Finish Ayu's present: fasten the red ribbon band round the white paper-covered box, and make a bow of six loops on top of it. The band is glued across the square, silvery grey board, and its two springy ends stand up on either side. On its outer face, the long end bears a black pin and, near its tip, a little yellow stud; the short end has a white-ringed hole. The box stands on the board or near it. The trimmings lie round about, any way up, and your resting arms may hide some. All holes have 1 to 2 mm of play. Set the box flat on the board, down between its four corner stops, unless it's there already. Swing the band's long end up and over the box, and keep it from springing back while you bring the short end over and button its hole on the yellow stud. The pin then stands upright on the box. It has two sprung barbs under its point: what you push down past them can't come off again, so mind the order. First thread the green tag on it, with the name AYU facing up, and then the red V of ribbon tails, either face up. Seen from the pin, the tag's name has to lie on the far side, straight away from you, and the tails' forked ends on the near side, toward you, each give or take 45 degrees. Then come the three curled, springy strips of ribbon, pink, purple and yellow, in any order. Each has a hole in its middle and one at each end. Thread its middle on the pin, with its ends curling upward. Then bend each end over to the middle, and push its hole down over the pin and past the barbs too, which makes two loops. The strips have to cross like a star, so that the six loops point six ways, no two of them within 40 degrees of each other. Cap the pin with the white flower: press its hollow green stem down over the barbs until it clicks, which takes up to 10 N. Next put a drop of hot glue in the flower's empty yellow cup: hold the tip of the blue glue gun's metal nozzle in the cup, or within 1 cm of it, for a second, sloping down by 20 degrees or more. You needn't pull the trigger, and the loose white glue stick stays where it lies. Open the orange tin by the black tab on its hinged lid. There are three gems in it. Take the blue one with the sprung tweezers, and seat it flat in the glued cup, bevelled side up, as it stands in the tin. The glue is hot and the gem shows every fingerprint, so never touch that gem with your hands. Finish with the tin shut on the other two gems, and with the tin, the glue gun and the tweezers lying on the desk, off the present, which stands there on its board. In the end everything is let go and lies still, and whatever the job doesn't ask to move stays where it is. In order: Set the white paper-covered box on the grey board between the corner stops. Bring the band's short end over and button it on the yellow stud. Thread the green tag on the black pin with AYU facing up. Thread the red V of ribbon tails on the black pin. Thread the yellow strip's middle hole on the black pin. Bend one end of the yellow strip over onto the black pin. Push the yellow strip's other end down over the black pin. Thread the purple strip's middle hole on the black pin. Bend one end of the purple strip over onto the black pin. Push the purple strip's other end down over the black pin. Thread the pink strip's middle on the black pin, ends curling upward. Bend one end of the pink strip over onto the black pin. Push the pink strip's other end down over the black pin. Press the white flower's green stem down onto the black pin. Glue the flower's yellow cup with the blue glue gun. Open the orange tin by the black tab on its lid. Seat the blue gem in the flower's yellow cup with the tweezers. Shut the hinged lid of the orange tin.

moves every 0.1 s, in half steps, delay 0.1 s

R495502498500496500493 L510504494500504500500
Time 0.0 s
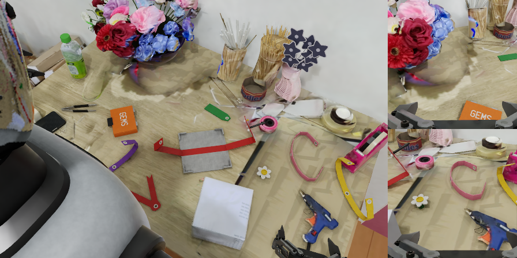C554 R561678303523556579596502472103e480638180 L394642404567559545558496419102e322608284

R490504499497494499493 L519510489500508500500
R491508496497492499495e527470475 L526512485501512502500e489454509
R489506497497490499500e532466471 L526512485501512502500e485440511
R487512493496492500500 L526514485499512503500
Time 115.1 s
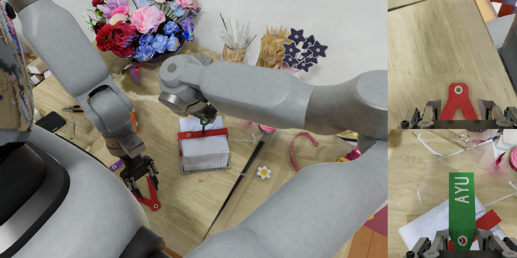C554 R507675382521590538588500453034e565583305 L466703335522594474423501436046e408560391

R497506499
R497510499
R499512498
R501514497
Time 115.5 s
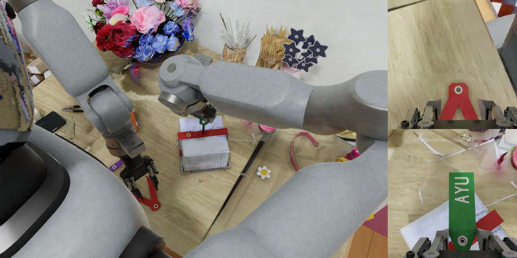C554 R506676382520590538588500453034e564583306 L466703335522594474423501436046e408560391

R501514497
R499514498
R499516498e502518499
R499516498e502520499
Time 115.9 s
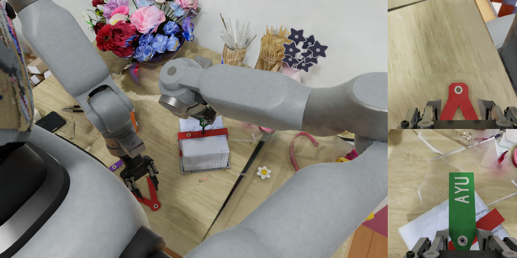C554 R506678383520590538588500453034e564585306 L466703335522594474423501436046e408560391

R501516497
R502514499
R501516497
R501518497
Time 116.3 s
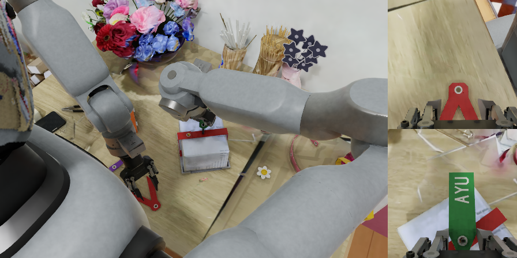C554 R506680383520590538588500453034e564587306 L466703335522594474423501436046e408560391

R501512497
R501512497
R500514500
R501518497
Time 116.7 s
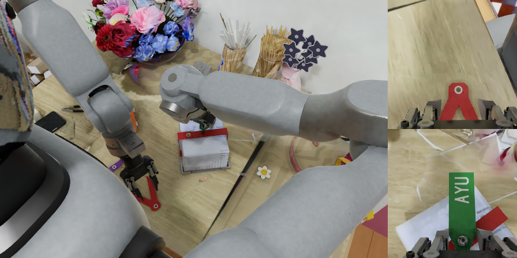C554 R506683383520590538588500453034e564588306 L466703335522594474423501436046e408560391

R501512497
R501512497
R500514500
R501518497
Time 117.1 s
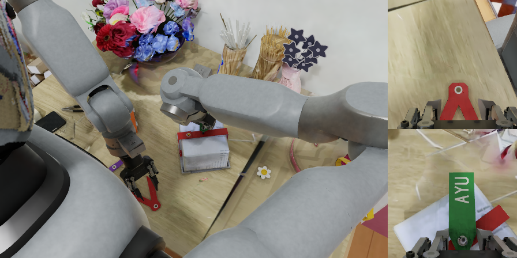C554 R506684383520590538588500453034e564589306 L466703335522594474423501436046e408560391

R501512497
R501506497
hold
hold
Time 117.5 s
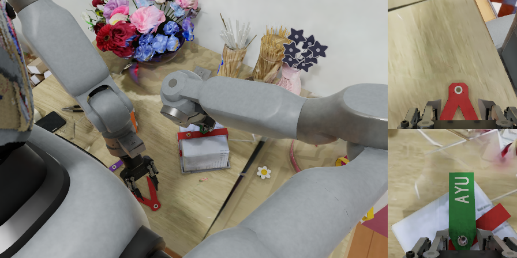C554 R507686382520590538588500453034e564590306 L466703335522594474423501436046e408560391

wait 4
R500500500500500500514
R500500500500500500511
R500500500500500500508
hold
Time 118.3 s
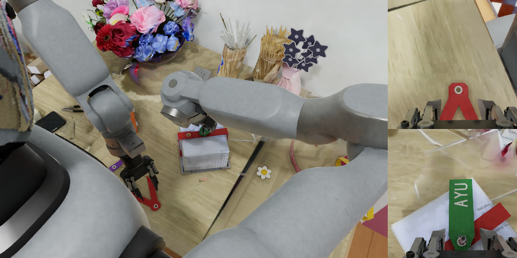C554 R507686382520590538588500453043e564590306 L466703335522594474423501436046e408560391

hold
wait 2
R498490497 L502510496
R495480491 L506522494
R492474491 L509524492
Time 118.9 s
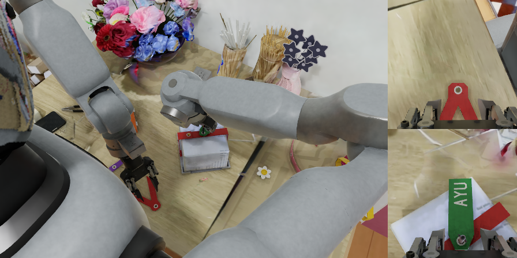C554 R506685382520591537588500453043e564589306 L466705334522594474423500436046e409561391

R493474492 L508522493
R496476493 L508520493
R496478493 L506518494498502501500
R496480493 L505512497
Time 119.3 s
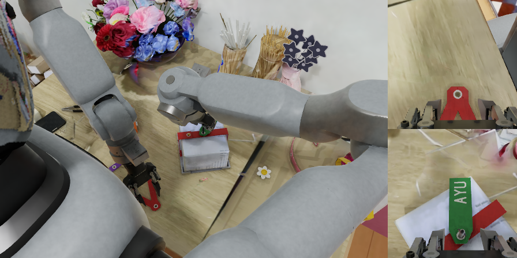C554 R505681380520591537588500453043e564587306 L467710332521594473422500437046e413566392

R494480494 L506508499
R495480496 L505506497
R497482495 L506504499
R497484495 L504504500
